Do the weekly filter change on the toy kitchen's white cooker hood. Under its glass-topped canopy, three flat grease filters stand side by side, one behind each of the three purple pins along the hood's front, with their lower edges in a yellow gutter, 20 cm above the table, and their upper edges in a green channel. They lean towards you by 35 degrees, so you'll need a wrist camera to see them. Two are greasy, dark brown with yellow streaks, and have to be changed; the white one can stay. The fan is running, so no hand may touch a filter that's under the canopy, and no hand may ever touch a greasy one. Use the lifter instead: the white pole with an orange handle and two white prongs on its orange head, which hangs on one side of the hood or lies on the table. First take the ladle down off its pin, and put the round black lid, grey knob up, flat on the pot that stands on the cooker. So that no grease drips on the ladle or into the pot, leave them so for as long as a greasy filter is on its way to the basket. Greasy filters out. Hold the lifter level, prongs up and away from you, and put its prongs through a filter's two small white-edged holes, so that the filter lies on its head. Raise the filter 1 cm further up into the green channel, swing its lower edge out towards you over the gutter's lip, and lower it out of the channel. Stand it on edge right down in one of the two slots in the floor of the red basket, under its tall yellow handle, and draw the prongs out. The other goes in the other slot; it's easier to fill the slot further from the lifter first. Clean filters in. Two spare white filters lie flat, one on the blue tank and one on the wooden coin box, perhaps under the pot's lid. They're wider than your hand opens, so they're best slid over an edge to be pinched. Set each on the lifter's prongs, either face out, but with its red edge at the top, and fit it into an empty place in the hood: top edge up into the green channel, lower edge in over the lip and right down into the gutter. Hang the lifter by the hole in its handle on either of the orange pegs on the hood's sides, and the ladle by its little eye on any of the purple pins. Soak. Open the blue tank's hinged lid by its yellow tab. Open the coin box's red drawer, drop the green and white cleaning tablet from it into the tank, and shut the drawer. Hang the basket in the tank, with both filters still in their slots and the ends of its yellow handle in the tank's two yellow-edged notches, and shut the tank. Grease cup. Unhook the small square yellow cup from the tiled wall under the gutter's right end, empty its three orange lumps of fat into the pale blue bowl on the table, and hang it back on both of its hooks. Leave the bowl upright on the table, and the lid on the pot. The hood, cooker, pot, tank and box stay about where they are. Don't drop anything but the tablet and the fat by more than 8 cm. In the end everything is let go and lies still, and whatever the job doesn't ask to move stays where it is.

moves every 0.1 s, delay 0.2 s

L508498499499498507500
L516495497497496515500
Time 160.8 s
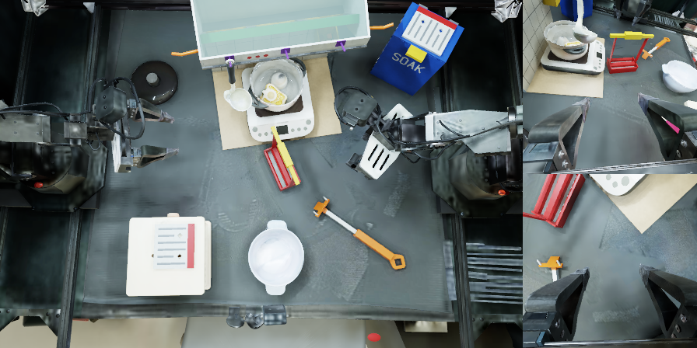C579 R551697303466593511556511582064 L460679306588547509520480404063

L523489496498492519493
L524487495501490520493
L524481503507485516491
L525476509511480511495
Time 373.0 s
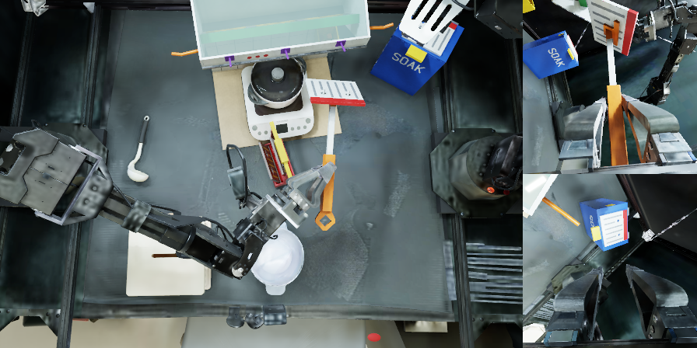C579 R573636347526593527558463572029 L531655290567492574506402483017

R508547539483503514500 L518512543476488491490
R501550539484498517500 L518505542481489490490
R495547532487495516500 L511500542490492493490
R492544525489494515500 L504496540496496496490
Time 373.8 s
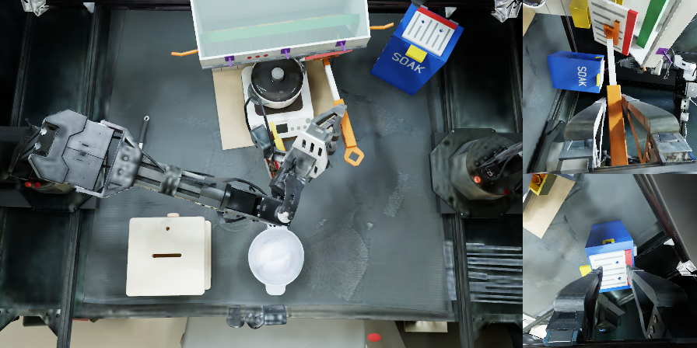C579 R576662368500600502562499578029 L538663319551512585494402517017

R499508498 L498489518
R499507498 L499489508
R499503498499500501500 L500492499
R497501498 L501494494500501499490
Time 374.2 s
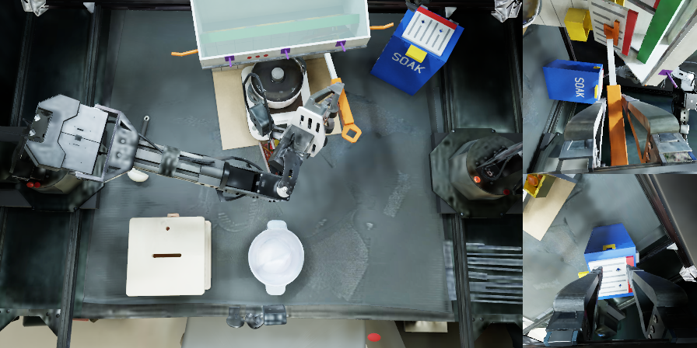C579 R575664368499600501562500579029 L537663327550512586494402517017

R498501497 L501495495
R499501498 L501494494
R498501499 L501494495
R498501499 L501494496
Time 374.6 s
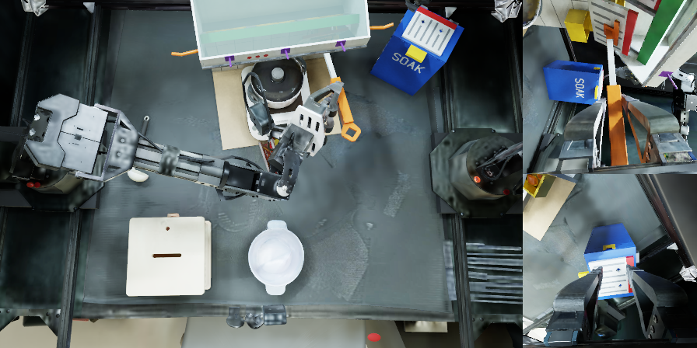C579 R575664368499600501562500579029 L537663326550512586494402517017

R498501499 L501493496
R498501499 L501493497
R498501499 L501493496
R499501499 L501493496
R498501499 L501494496
R498502499 L501493497
R498501499 L500494498
R498501499 L500494499
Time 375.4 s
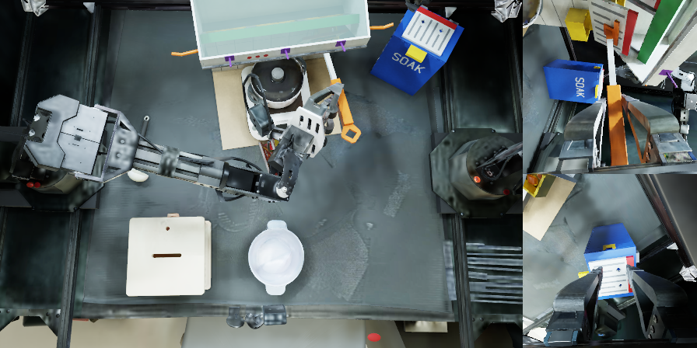C579 R575664368499600501562500579029 L537663326551512585494402517017

R498501499 L501494500
R499501499 L500495500
R498501499 L501494499
R498501499 L501493499
R498501499 L501493500
R498501499 L501493499
R498501499 L500494500
R498501499 L500494499
R498501499 L500495499
R498501499 L501496499
R499502499 L501494499
L501495499
R499501499 L501494499
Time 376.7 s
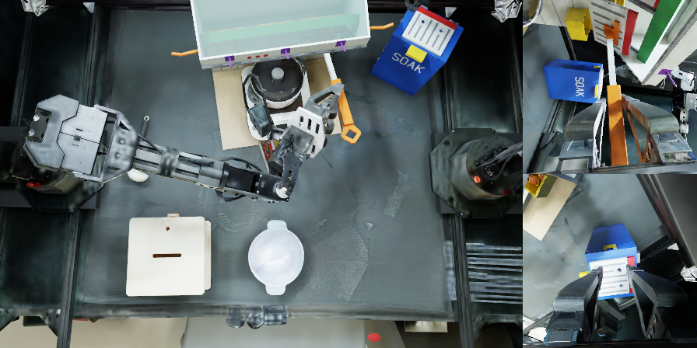C579 R575664368499600501562500579029 L537663326551512585494402517017

L502488502498500498490
L503481505497499496490
L503478507496499495490
L502483508496498496490
L501487510497498498490
L501489511497498499490
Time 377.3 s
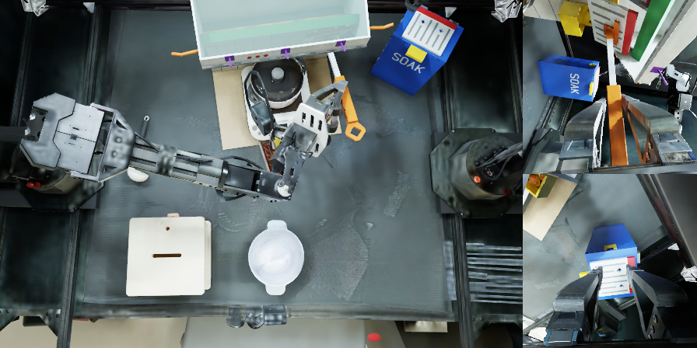C579 R575664368498600500562501578029 L538658326551513585490403521017

L501490511
L500490510
L501491509498501499490
L503492507
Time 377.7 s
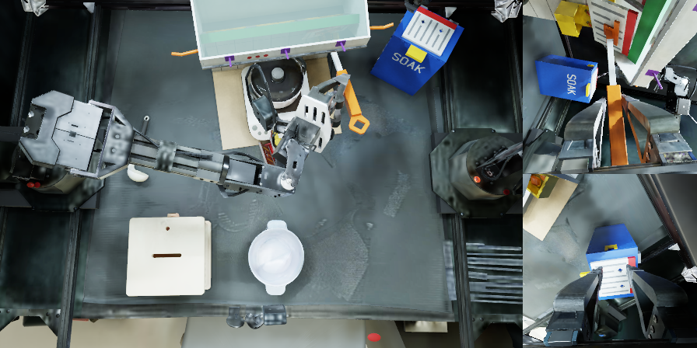C579 R575664368498600500562501578029 L538656327550515585490403523017

L500495507499502501490
L497500507500503503490
L494499506501504503490
L494498506501504503490
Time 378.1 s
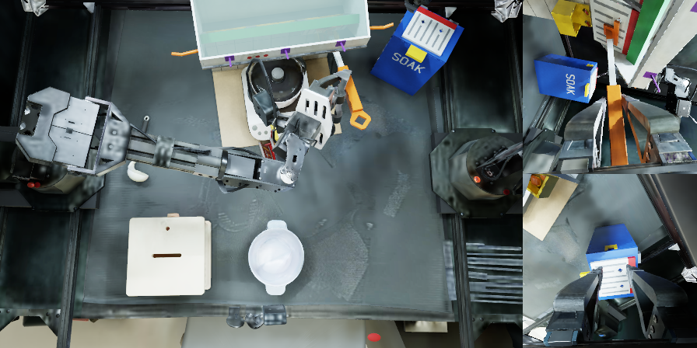C579 R575664368498600500562501579029 L538656329552517584492404525017

L495498506501503503490
L494499507501502503490
L495499507
L497498506
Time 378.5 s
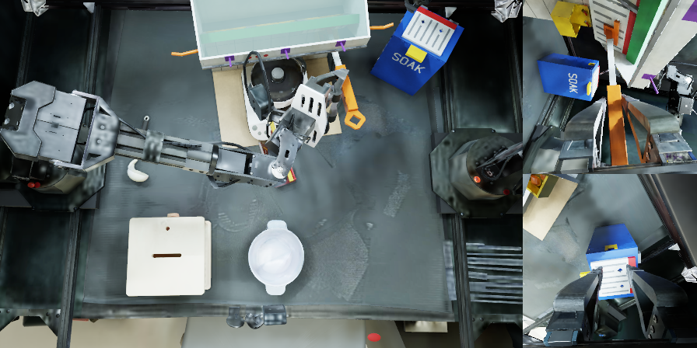C579 R575665368498600500562501579029 L537655329555519581496403525017

L498501504
L499502501
L499502500500500500490
L499502500
L499502501
L499503501
L499503501
L500503501
hold
